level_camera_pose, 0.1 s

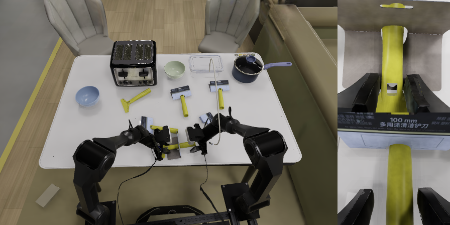R 114 879 373, -49 87 -9, -17 1 99, 44. L -6 889 362, 55 83 6, 12 -1 -99, 23. Camera 906, 0 84 54, 100 0 0
R528720343451587491483501599044 L499722341555583506512499401023

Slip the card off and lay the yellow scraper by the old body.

R529719344451587493489501599045 L498723340554584506513499401000
